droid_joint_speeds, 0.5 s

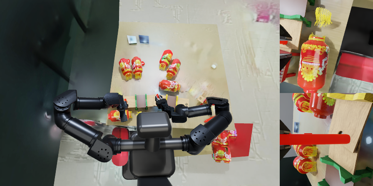R joints -66 -57 117 -135 99 9 64, 363 -105 226, 76 21 -61, -25 97 2, 19. L joints -114 57 -142 -139 -17 2 -60, 270 186 240, 0 0 -100, -18 98 0, 25. Camera 32 51 1326, 32 0 -95, -3 -100 -1

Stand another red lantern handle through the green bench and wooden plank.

[0.04, 0.04, 0.00, 0.12, 0.12, 0.08, -0.03, 1.00, 0.00, 0.00, 0.00, 0.00, 0.00, 0.00, 0.00, 0.76]
